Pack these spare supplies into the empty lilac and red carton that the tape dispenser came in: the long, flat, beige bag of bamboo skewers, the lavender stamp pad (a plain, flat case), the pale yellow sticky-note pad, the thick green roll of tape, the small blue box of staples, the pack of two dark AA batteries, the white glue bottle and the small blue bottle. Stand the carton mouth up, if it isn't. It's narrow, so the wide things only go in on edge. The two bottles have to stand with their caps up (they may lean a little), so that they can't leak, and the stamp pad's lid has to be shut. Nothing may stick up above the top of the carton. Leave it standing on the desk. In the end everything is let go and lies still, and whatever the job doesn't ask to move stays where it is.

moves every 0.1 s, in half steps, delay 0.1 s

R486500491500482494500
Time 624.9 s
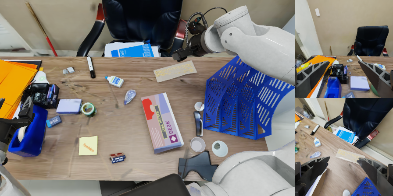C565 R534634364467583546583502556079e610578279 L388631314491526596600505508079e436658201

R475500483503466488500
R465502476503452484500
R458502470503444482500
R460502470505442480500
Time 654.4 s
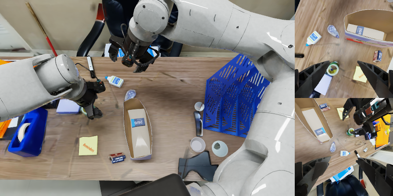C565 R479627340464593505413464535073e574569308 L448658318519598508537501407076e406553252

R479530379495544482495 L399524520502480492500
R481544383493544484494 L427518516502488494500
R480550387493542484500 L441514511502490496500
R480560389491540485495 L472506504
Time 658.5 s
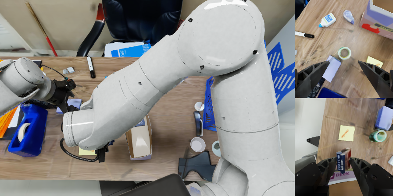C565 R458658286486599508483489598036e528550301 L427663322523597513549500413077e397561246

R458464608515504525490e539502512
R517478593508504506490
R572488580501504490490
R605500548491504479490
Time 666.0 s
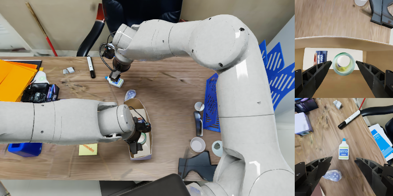C565 R466670362469594514541501591067e539568312 L491680291526597504516500401065e415567268

hold
hold
L500464502
L500426500
L502388506e477442455
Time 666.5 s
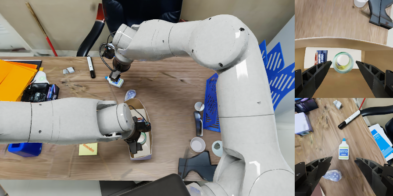C565 R466670362469594514541501591067e539568312 L491675291525597503517499401066e415565266

L502372504e479434445
L481392485504522498500
L454422463504544500500
L433466450502554502505
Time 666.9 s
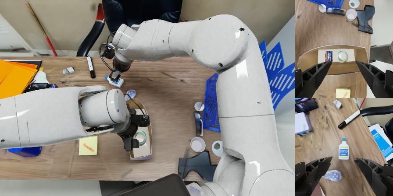C565 R466670362469594514541501591067e539568312 L488654288526597501505499400066e410553255

L425492448502560502505
L419508449500562504506
L418512459500562504500
L419518473500562502505e464524470
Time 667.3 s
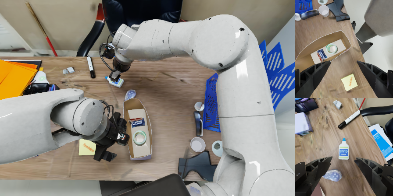C565 R466670362469594514541501591067e539568312 L473652278523597491460501408072e403549243

L421524485500560502500e463534478
L424530502500560500500
L423534514500562502500
L420542529500560502500
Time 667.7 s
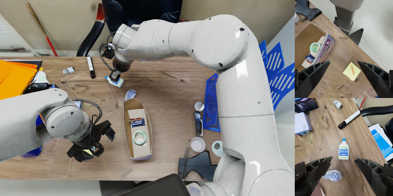C565 R466670362469594514541501591067e539568312 L457657277515597483422501438076e398554240

L420546539500560502500e485546519
L425544542500554502500e485550519
L440540541500546498500
L456532534502534498500
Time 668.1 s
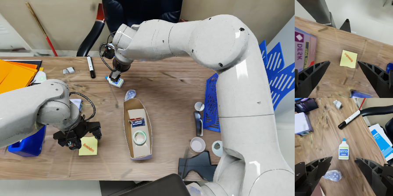C565 R466670362469594514541501591067e539568312 L441665284505598479403500477076e395561243

L469524524500522500500
L485510511500512500500
L496504506
hold
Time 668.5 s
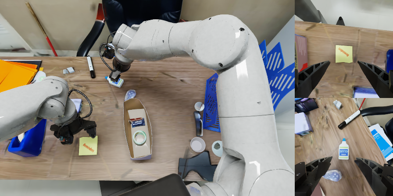C565 R466670362469594514541501591067e539568312 L435669288502598479400500491076e395566245

hold
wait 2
L496518494500500492494
L493536490501500486494
L489552481499500482505
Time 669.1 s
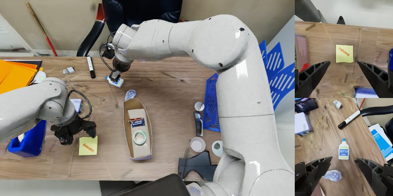C565 R466670362469594514541501591067e539568312 L435671288505598480400504492072e393568244

L489560481501500478508
L493558482501498486505
L497552484
L504540492
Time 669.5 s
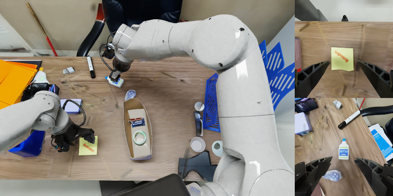C565 R466670362469594514541501591067e539568312 L433683285515597481401514492078e388578239

L504532496
L508518500
L510510501
L510504503
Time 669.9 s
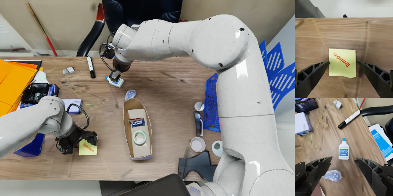C565 R466670362469594514541501591067e539568312 L434688284516597481401515492078e388581241

L512502501e509486517
L510502501500500506500e516480527
L504504498497502514500
L504506498497502516500
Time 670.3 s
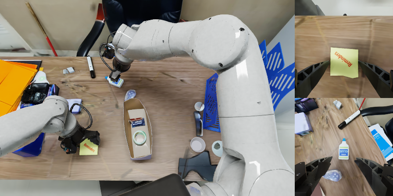C565 R466670362469594514541501591067e539568312 L436689285515597481401513492078e390579243

L504506498499500514500
L504504498499500512500
L504504498497500512500
L502502498498502506460
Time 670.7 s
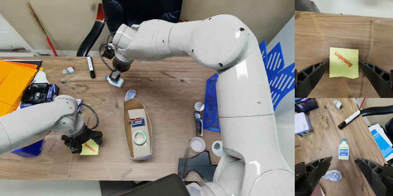C565 R466670362469594514541501591067e539568312 L437690285504598480400502492078e394578249

L498500498500502502460
L496500500500500500460
L498500500500498500460
L498500500500498500460
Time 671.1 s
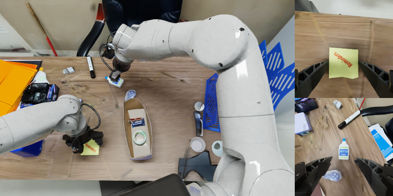C565 R466670362469594514541501591067e539568312 L437690285502598479400501493076e395577250

L496464504
L494426506
L495392516
L499374518502498502490
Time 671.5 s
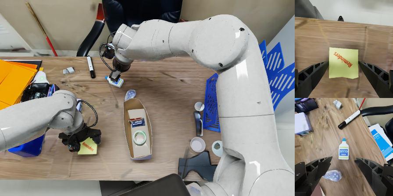C565 R466670362469594514541501591067e539568312 L437680285503597478400501491076e395571248

L521378521504476502490
L543390520504456502490e515442479
L557418515502446502490e515460491
L569438514502442500490
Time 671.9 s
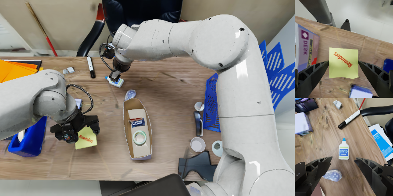C565 R466670362469594514541501591067e539568312 L441660287506598479404500474076e397559244

L570454508502440502490
L570460508502440502490
L574472508500440502490
L576482508500438502490e513498519
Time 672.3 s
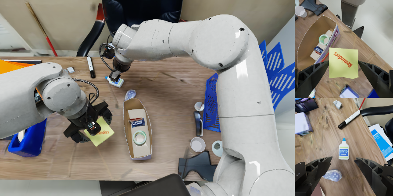C565 R466670362469594514541501591067e539568312 L458648290515598485430500429076e401553244

L576496506500440500490e509510525
L580506505500440498490
L576518504500440500490
L576526502500440500490
